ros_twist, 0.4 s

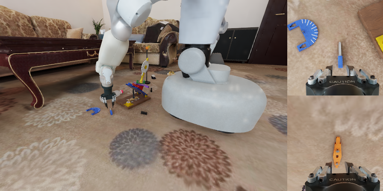R 217 -420 62, 70 -11 -70, 16 99 0, 32. L 448 343 66, 20 -17 -97, -60 -80 2, 33. Camera -126 840 474, 47 -78 -41, -86 -52 0

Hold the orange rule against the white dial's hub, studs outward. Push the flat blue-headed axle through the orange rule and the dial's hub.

right_twist: {linear: {x: 0.026, y: -0.003, z: -0.058}, angular: {x: 0.00, y: 0.00, z: 0.00}}
right_gripper: {position: 0.032}
left_twist: {linear: {x: 0.013, y: -0.013, z: -0.059}, angular: {x: 0.00, y: 0.00, z: 0.00}}
left_gripper: {position: 0.034}
